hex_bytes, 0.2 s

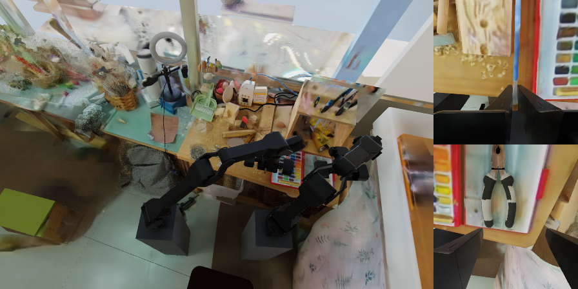R 462 868 356, -1 100 0, 100 1 -9, 69. L 207 898 407, 3 99 10, 97 -1 -24, 4. Camera 1039, 0 86 51, 100 0 0

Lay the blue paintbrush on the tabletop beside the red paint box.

8008008008008008003247C086380E804801804FFF
